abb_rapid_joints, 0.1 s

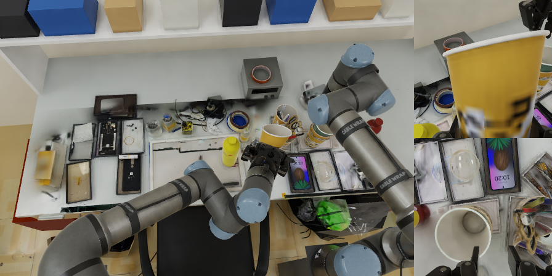R joints -75 -91 -100 -79 89 203, 508 -459 251, -2 -2 -100, 14 99 -2, 36. L joints -150 -114 -93 -16 116 -20, 366 -224 294, 71 -35 -61, -47 -88 -4, 70. Camera 5 8 1220, 41 -4 -91, -9 -100 0
T_ROB_R: MoveAbsJ [-75.2,-91.5,-100.3,-79.4,88.8,202.5], vmax, fine, tool0;
T_ROB_R: g_MoveTo 35.7;
T_ROB_L: MoveAbsJ [-150.2,-114.1,-93.2,-15.7,116.0,-19.7], vmax, fine, tool0;
T_ROB_L: g_MoveTo 70.2;

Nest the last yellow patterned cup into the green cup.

T_ROB_R: MoveAbsJ [-74.2,-94.0,-92.0,-93.6,100.7,198.2], vmax, fine, tool0;
T_ROB_L: MoveAbsJ [-150.1,-114.0,-93.3,-15.8,116.1,-19.8], vmax, fine, tool0;
T_ROB_L: g_MoveTo 30.2;
